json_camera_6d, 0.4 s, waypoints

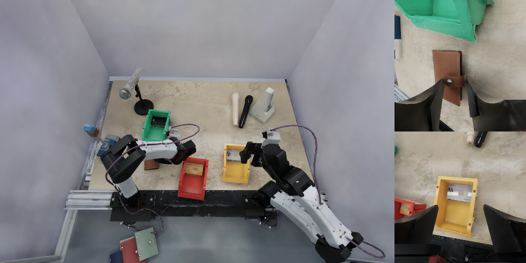R 236 95 858, -21 -43 88, 96 6 26, 86. L -197 131 990, -54 -9 84, 81 22 55, 37. Camera 962, 1 -48 -87
{"right": {"position": [0.236, 0.095, 0.858], "rotation": [0.164, -0.903, -0.398, 0.964, 0.061, 0.258], "gripper": 0.086}, "left": {"position": [-0.197, 0.131, 0.990], "rotation": [0.232, -0.972, 0.040, 0.809, 0.216, 0.546], "gripper": 0.037}}

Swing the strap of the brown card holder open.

{"right": {"position": [0.236, 0.095, 0.858], "rotation": [0.164, -0.902, -0.399, 0.964, 0.061, 0.258], "gripper": 0.086}, "left": {"position": [-0.191, 0.130, 0.990], "rotation": [0.241, -0.970, 0.040, 0.774, 0.217, 0.594], "gripper": 0.051}}
